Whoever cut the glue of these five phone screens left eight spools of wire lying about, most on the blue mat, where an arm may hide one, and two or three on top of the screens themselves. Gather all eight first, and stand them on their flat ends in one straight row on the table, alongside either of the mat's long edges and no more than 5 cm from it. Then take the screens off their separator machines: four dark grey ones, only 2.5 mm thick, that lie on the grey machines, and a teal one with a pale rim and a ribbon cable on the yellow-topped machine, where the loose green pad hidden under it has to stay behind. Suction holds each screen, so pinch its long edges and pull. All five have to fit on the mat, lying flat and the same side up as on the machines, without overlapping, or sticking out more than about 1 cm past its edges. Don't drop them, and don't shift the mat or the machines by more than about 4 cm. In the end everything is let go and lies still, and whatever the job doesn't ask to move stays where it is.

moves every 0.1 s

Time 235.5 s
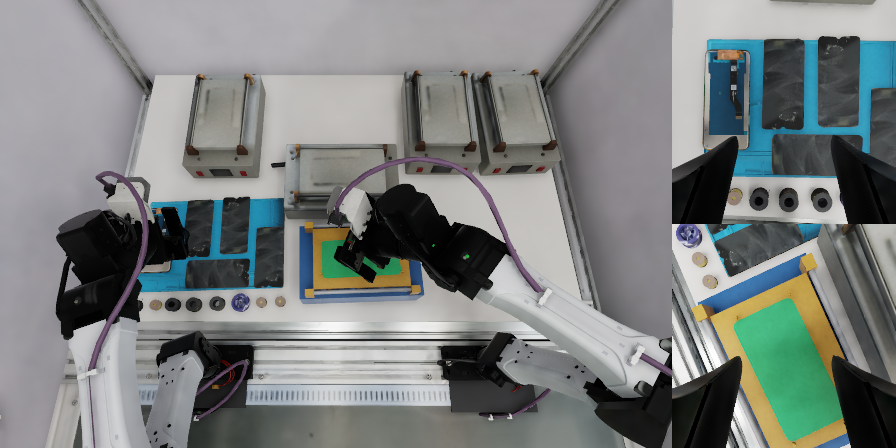C569 R504662300431566530539500592073 L413669310497566575600500504073

done
